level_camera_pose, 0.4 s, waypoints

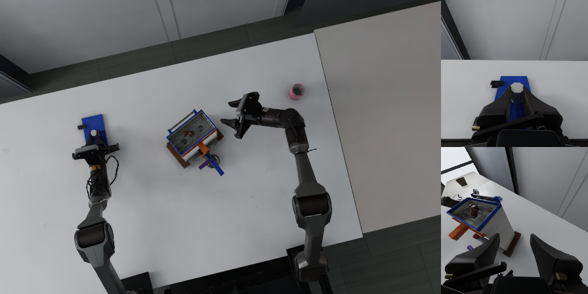R 21 1312 308, -82 53 22, 37 21 90, 61. L -461 1467 266, -21 26 94, 98 0 22, 22. Camera 1499, 0 99 15, 100 0 0
R505828327418553522537521590061 L385867316479526594598500522022

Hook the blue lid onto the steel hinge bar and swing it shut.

R505828327418553521538522590060 L385855316479526594598500522000
